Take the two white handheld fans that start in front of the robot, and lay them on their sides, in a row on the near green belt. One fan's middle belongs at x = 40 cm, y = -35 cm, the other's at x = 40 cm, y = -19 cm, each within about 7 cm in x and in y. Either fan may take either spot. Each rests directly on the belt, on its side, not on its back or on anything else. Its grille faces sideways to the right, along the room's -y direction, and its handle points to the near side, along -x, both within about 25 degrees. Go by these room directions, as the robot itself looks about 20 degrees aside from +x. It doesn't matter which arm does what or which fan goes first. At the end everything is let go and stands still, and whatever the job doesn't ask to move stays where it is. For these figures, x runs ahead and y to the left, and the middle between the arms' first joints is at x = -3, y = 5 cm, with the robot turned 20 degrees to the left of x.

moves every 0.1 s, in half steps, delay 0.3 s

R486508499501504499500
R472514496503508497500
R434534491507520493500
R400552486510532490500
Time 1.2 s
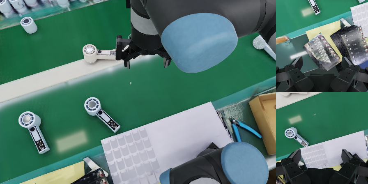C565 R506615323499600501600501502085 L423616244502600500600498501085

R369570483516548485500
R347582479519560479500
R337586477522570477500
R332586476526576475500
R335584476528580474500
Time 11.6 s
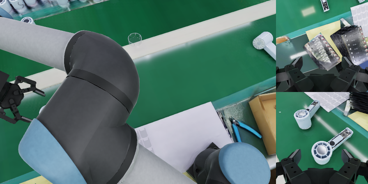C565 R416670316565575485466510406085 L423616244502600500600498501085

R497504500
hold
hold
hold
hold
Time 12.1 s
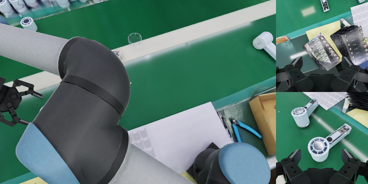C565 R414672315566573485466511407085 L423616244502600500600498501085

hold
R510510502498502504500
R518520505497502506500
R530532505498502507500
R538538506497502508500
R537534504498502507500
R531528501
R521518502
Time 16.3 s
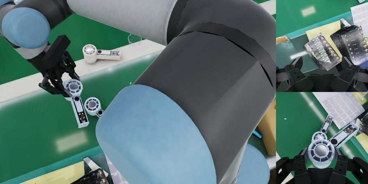C565 R454652329529591471473479406053 L423616244502600500600498501085

R687506569469488587490
R687514569469488587490
R688526571469490584490
R691536571470490582490
R691552571470490580490
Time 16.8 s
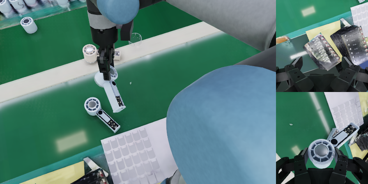C565 R483650340492589455494455411053 L423616244502600500600498501085

R694568571472492575490
R683590567475492567490
R675608564478494559490
R645620553484496542490
R620630544489498526490
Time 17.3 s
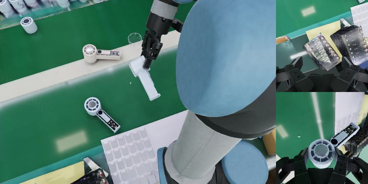C565 R512657351462571441520444420053 L423616244502600500600498501085

R585624530494500514490
R557616520497500508490
R534594513
R520572506
R510548502
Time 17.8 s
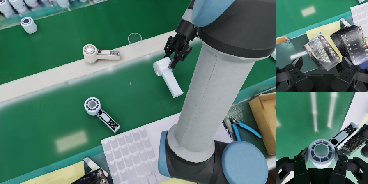C565 R531675358451560436531443424053 L423616244502600500600498501085

R504530499
R501518499
R500512497
R500508497
R499504499
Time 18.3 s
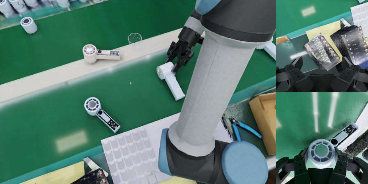C565 R533683360451559436532444424053 L423616244502600500600498501085

hold
hold
hold
hold
hold
